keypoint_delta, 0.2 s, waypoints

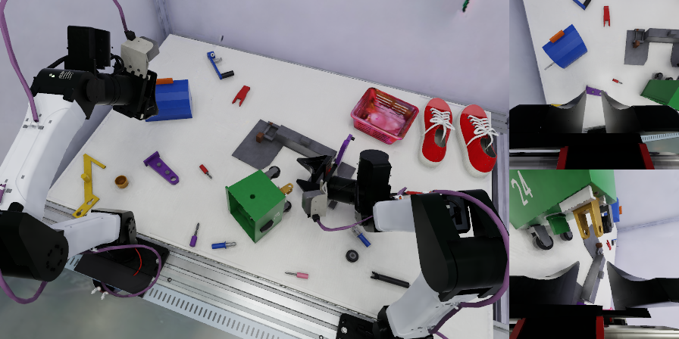R 118 718 439, -88 26 39, -5 -88 48, 58. L -233 581 529, 35 68 64, 88 0 -48, 30. Camera 800, 1 85 53, 100 -1 0

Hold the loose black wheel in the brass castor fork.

R505486477540556486531578528 L500501500496500502504500498
